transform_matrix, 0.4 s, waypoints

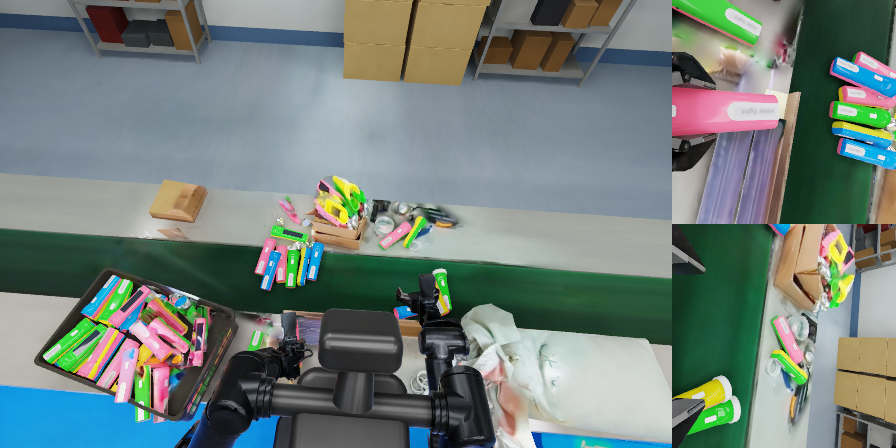R 464 -224 171, 81 12 -58, 16 -99 2, 107. L 249 188 108, 48 10 -87, 19 -98 -1, 43. Camera -122 34 1388, 57 3 -82, 8 -100 2
right matrix: 0.572 0.157 0.805 0.464 0.105 -0.987 0.118 -0.224 0.814 0.017 -0.581 0.171; gripper: 0.107
left matrix: 0.857 0.187 0.480 0.249 0.159 -0.982 0.099 0.188 0.490 -0.009 -0.871 0.108; gripper: 0.043

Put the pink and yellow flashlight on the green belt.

left matrix: 0.867 0.059 0.495 0.307 0.051 -0.998 0.030 0.149 0.496 -0.001 -0.868 0.110; gripper: 0.000
